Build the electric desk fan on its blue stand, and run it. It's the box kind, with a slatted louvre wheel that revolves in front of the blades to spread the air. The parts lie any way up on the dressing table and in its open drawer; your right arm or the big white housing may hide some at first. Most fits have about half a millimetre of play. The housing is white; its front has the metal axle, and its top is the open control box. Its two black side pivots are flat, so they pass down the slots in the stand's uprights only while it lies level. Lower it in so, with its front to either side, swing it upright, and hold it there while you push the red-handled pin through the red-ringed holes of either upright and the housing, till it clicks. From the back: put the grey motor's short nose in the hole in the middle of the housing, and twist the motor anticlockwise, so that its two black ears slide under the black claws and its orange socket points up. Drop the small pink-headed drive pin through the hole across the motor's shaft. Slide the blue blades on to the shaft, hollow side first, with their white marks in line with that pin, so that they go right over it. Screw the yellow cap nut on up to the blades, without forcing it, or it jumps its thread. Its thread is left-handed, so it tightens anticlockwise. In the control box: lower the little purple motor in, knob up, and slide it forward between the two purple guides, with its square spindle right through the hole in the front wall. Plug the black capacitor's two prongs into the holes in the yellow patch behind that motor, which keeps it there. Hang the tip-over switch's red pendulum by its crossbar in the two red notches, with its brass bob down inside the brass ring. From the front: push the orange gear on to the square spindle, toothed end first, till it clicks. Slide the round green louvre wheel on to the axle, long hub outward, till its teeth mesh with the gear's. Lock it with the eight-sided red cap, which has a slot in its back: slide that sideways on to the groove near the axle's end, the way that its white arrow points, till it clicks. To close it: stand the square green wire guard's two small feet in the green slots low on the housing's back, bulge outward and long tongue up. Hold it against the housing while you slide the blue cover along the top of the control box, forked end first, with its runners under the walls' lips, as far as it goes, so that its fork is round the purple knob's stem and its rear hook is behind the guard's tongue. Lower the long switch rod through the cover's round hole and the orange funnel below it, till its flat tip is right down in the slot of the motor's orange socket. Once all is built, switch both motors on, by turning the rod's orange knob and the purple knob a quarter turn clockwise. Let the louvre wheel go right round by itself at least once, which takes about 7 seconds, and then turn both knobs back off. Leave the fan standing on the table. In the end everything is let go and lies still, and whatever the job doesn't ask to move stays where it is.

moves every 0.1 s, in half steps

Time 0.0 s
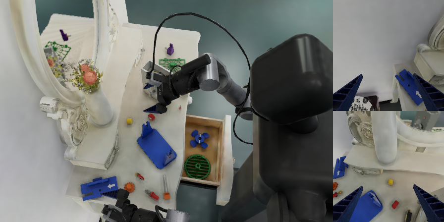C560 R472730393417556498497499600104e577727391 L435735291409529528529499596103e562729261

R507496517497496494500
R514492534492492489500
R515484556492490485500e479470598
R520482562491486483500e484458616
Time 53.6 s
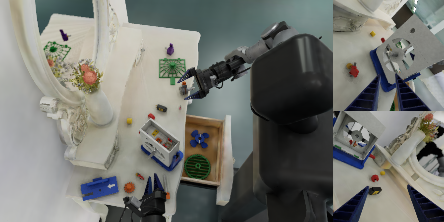C560 R511754419415500448461434564080e602694437 L481761328490514598567428517031e521697236

R520516513491506493500
R516514510493504493500
R516514512489504492500
R518514513491506491500
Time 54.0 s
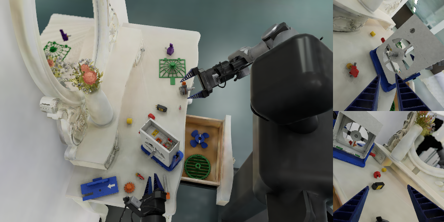C560 R514757421413501450460440569080e603695436 L481761328490514598567428517031e521697236

R514512510493504493500
R513510508493504495500
R511508508495504497500e509506493
R513510506493504495500
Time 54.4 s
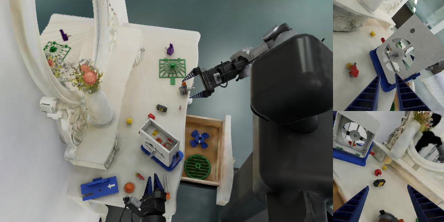C560 R516758423412502452459445573080e604696435 L481761328490514598567428517031e521697236

R512510510493504495500
R509508507495502497500
R507506503
hold
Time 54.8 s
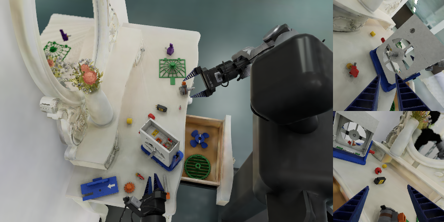C560 R518759425412502453459447574080e604696435 L481761328490514598567428517031e521697236

hold
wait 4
R519514517488506488500 L498500500
R536528535478512477500
R545538543478514475500
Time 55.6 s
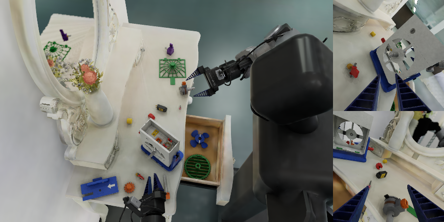C560 R522763429410506458459460582080e605695435 L481761328490514598567428517031e521697237

R541536542478516475500
R537536541478516475500
R532532535480514477500
R522522523488508486500
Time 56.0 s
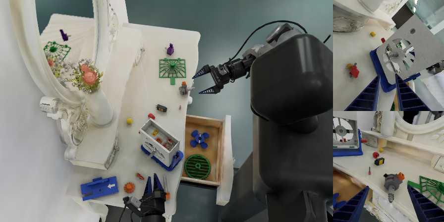C560 R529769437407515466463481591080e607695434 L481761328490514598567428517031e521697237

R517520520488508488500
R511520518486510486500
R511518517488510488500
R508512511491506491500
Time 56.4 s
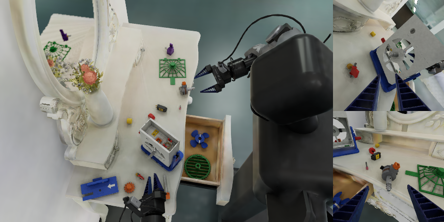C560 R532773440407520470468493595080e607695434 L481761328490514598567428517031e521697237

R499510504495502495500
R490506502498502498500
R488504498496502499500
R487504496
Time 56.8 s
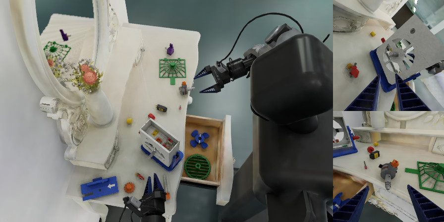C560 R530774440407521471470496595080e606695434 L481761328490514598567428517031e521697237

R485504496496500499500
R487504496
R492504499e503508493
R496502499e505506493
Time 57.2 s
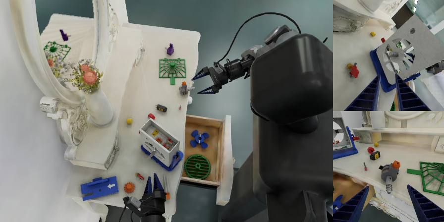C560 R528775439407521470469498595080e606696434 L481761328490514598567428517031e521697237

R499500506
hold
hold
hold
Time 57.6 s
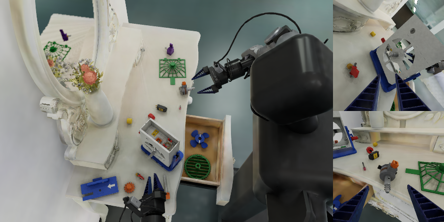C560 R528775440407521471470498595080e606697434 L481761328490514598567428517031e521697237

hold
R485504492498502500485
R470510489498502502485
R476504492500500502492
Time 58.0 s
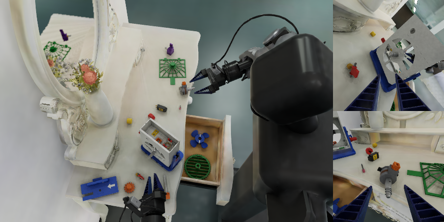C560 R525776438406520471470499596066e605698433 L481761328490514598567428517031e521697237

R481506495
R479508493
R476506490
R487504494
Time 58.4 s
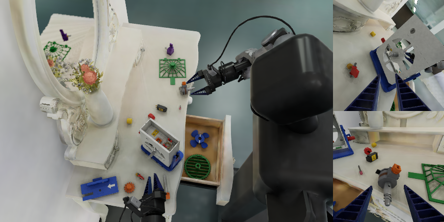C560 R521777438406521471470498596065e603699433 L481761328490514598567428517031e521697237

R489502496
R487504496
R487504494
R489504494
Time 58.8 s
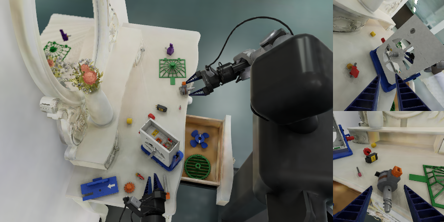C560 R518778437406521471470498595065e602700433 L481761328490514598567428517031e521697237

R489504494
R487502494
R491502495
R497502496
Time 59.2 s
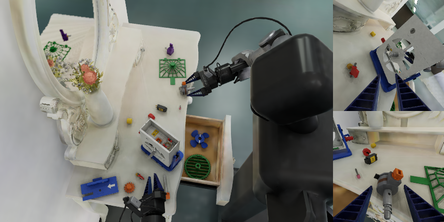C560 R516778436406520471470498595065e601700433 L481761328490514598567428517031e521697237

hold
hold
hold
R500500500500500500460
R500500500500500500460
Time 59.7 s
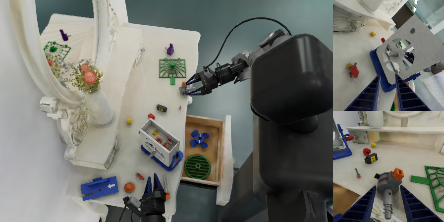C560 R516778436406521471470498595051e601700433 L481761328490514598567428517031e521697237

R500500500500500500460
R500500500500502502460
R500500500500502502460
R502500502500500500460
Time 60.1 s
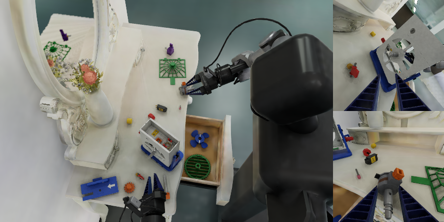C560 R516778436406520472471498596042e601701432 L481761328490514598567428517031e521697237

hold
hold
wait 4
R500480498
R499460496
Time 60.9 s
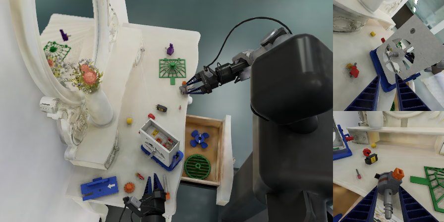C560 R517776436406521472471498596042e603698434 L481761328490514598567428517031e521697237

R492450475
R487452454
R484454440
R484458438
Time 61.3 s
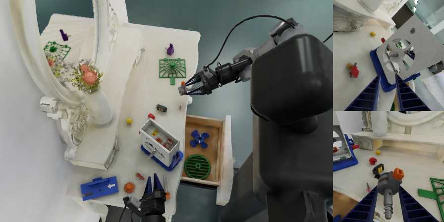C560 R514767427406521472471497596042e609689437 L481761328490514598567428517031e521697237

R484462436496496501490
R484464438496494501490
R482466436496486499490
R483468434495480497490
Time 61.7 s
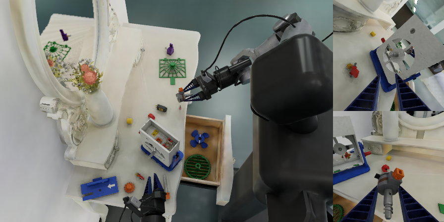C560 R511761414409522464464500593042e610685439 L481761328490514598567428517031e521697237

R481472432495478497490
R481478430495478495490
R481482430495476495490
R480484428493476497490
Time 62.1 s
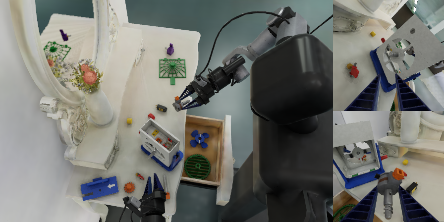C560 R508757400417524449449505586042e603681442 L481761328490514598567428517031e521697237

R481490430495478497490
R481494430495478497490
R481496430495478497490
R481502430495476495490
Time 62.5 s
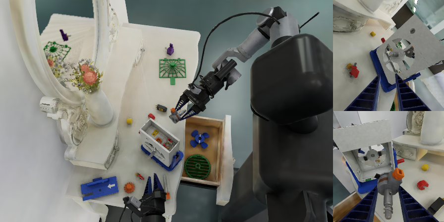C560 R505757386428525435436511576042e595683444 L481761328490514598567428517031e521697237

R479502430495476495490
R477502435495478497490
R485500460498488498490
R484500466498492500490
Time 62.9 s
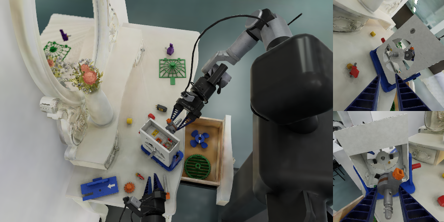C560 R502758375437526426427514567042e585685444 L481761328490514598567428517031e521697237

R485502460498490498490
R484498460498490498490
R488500476
R487498480
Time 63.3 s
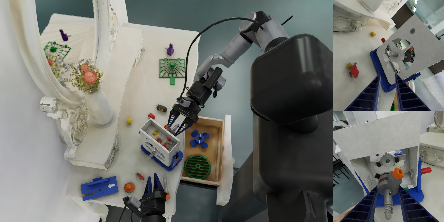C560 R499759369441526423424516563042e581687443 L481761328490514598567428517031e521697237

R487498482
R487496482
R491496483
R492496485
